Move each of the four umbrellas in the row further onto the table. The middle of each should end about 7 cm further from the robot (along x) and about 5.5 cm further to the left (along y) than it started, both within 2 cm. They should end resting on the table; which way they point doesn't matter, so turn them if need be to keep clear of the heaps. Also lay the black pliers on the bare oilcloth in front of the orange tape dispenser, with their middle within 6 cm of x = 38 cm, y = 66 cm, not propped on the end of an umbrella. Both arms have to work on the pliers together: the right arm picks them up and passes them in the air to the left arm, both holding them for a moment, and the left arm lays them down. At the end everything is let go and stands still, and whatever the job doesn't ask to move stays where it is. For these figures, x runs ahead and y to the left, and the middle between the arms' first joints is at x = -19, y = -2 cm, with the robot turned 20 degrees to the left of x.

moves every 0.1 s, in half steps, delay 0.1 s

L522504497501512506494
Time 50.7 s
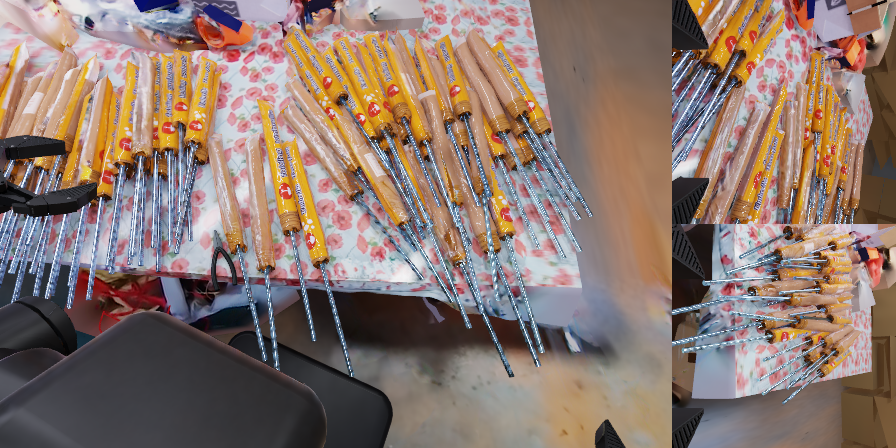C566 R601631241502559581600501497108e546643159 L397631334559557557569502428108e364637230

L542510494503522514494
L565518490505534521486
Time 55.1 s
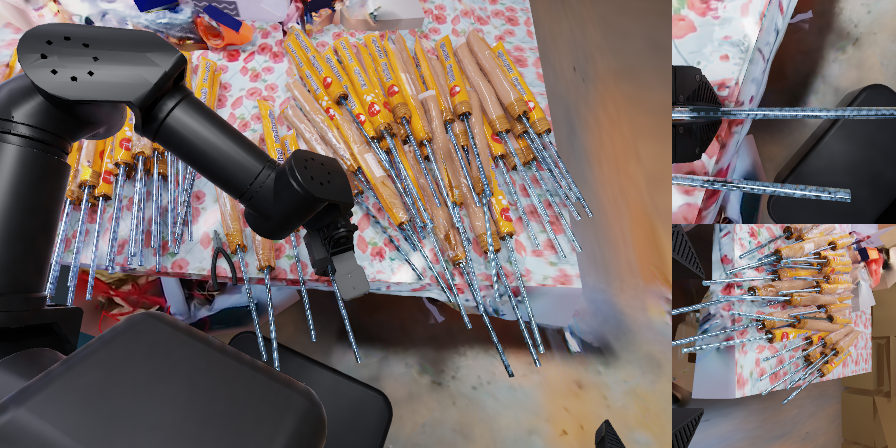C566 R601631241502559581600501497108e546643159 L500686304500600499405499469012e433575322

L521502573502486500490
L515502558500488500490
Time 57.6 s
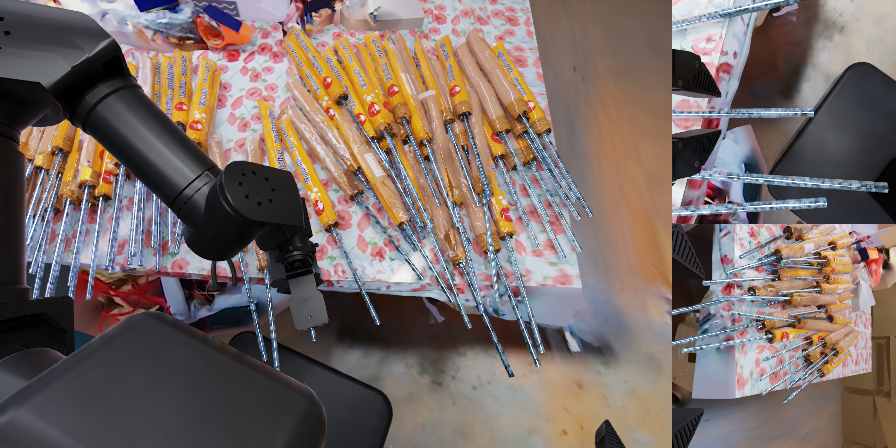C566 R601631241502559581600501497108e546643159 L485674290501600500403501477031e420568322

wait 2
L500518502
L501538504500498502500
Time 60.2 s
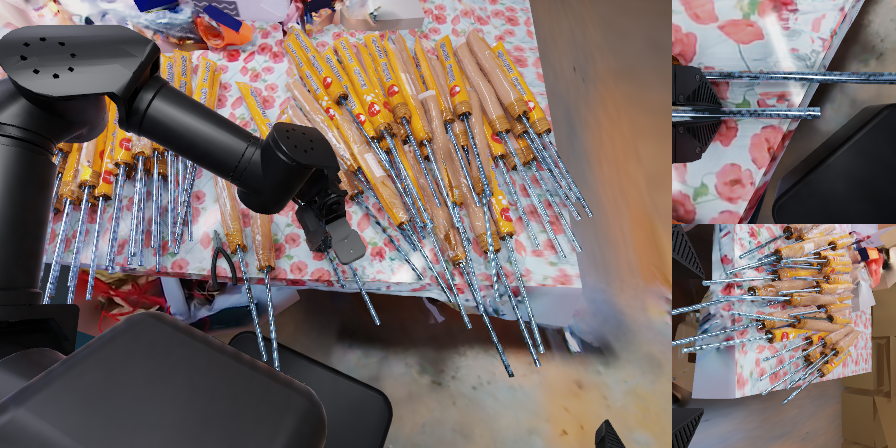C566 R601631241502559581600501497108e546643159 L495686316500600500410500456012e425578323

hold
L500500500500500500514
L500498500500500500512
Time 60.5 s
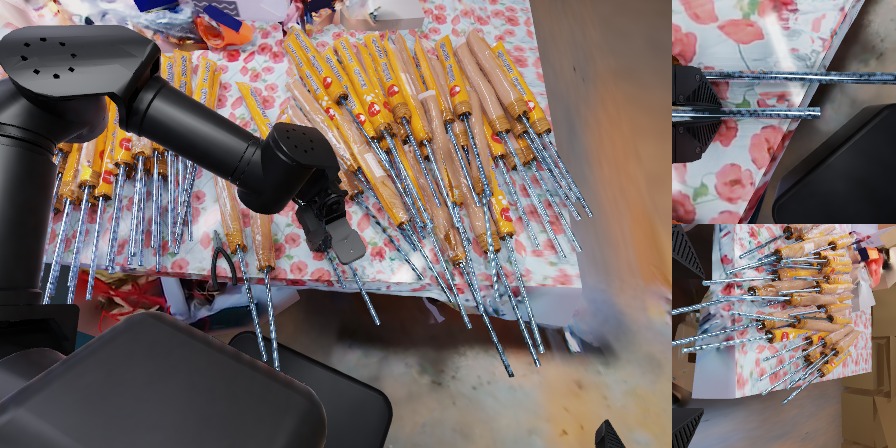C566 R601631241502559581600501497108e546643159 L495686316500600500410500456012e425578323

L500476500500500500509
L500454500
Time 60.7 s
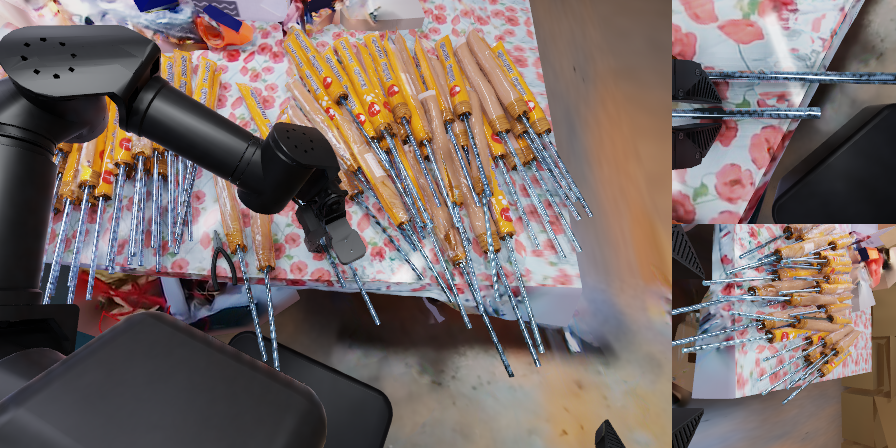C566 R601631241502559581600501497108e546643159 L495686316499600500410500457020e425577323

L482432486500506498500
L462422471500510498500
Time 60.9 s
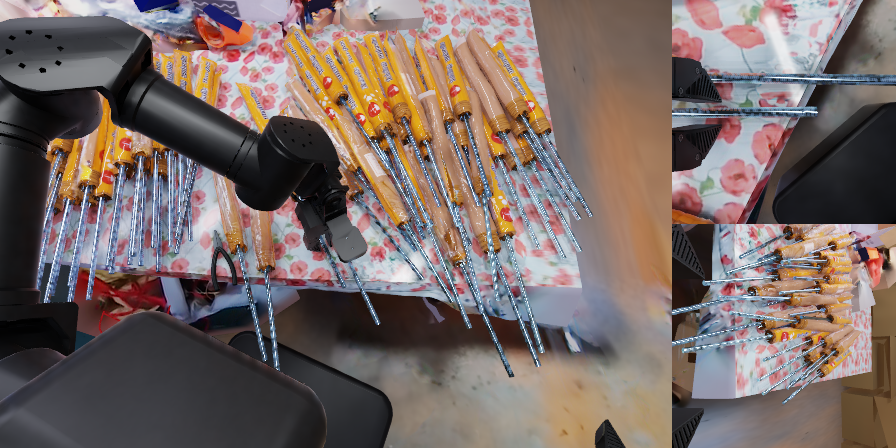C566 R601631241502559581600501497108e546643159 L495680315499600500410499457022e423574323

L432454445500518500506
L410488428502524500506
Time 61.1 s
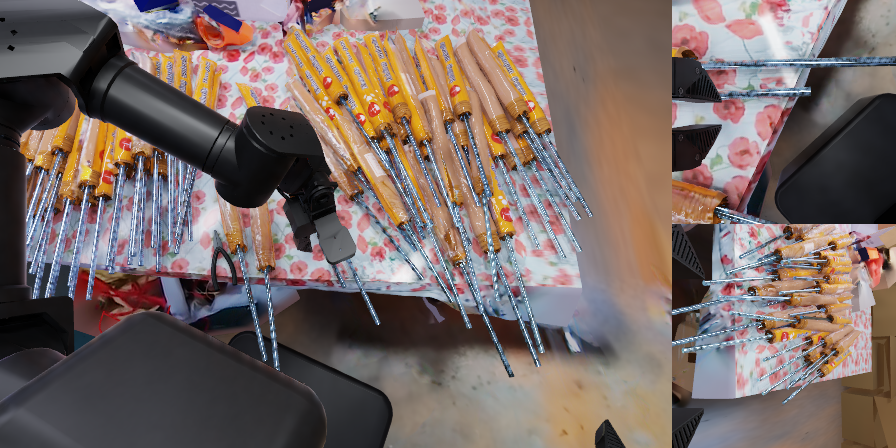C566 R601631241502559581600501497108e546643159 L490673312500600500408500462022e417570322

L397504421500526500507
L405502425500524500505
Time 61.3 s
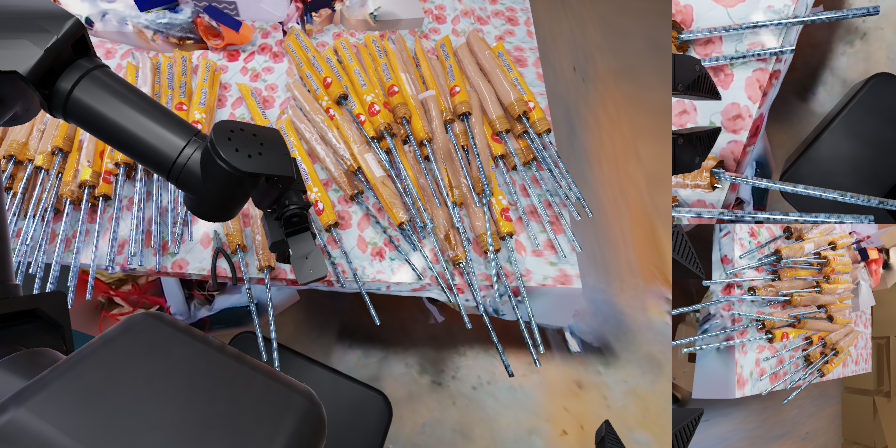C566 R601631241502559581600501497108e546643159 L480673304500600501405500470027e410567321

L425502441498518500505
L444502457498514500500e454504491
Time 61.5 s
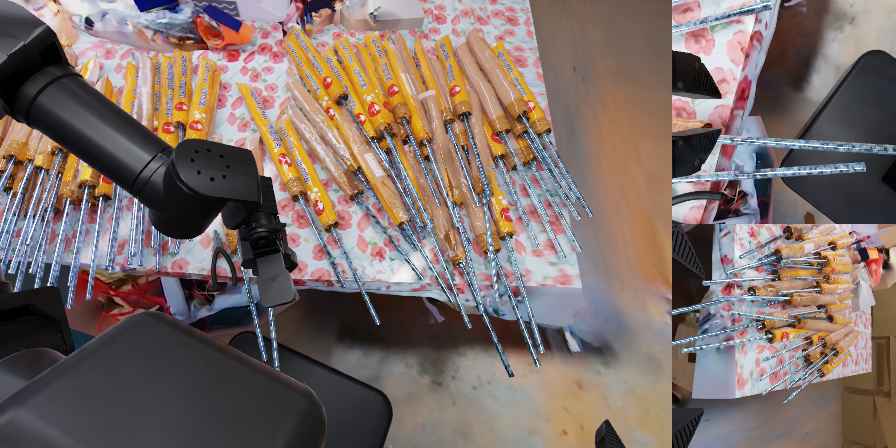C566 R601631241502559581600501497108e546643159 L471673297500600501403500478030e403566320

L472500478500508500500e474506496
L489500488
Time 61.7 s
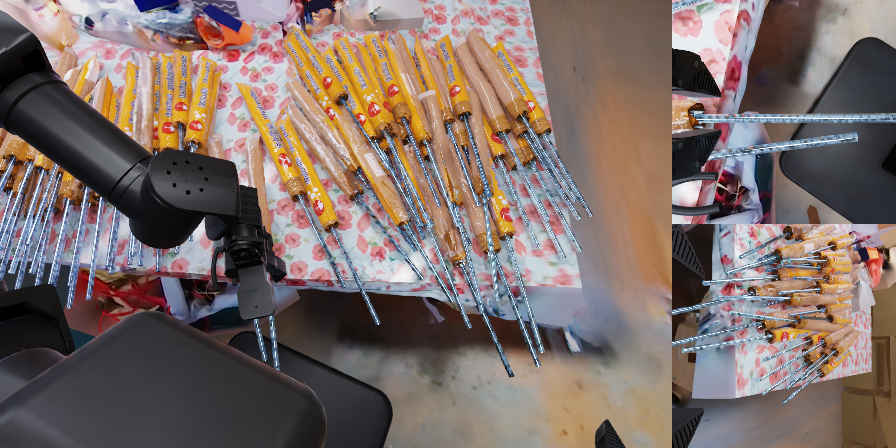C566 R601631241502559581600501497108e546643159 L467674294500600500402500482032e400566319

hold
hold
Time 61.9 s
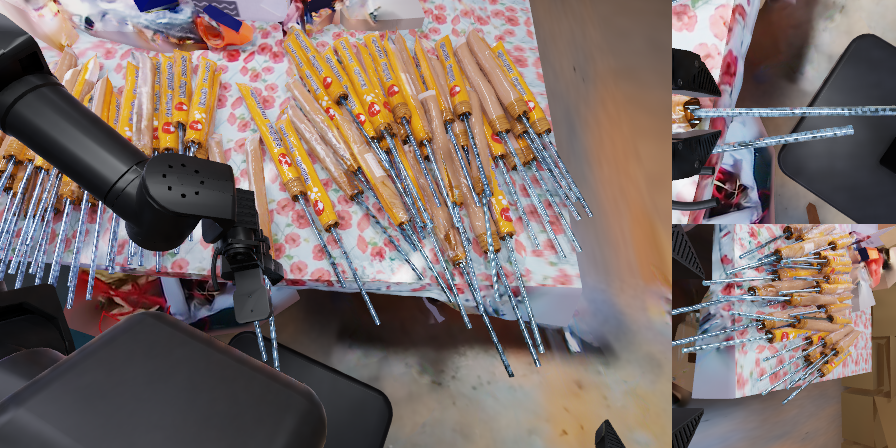C566 R601631241502559581600501497108e546643159 L466674293500600500402500482032e399566319

L501518498
L503538497
L501548496
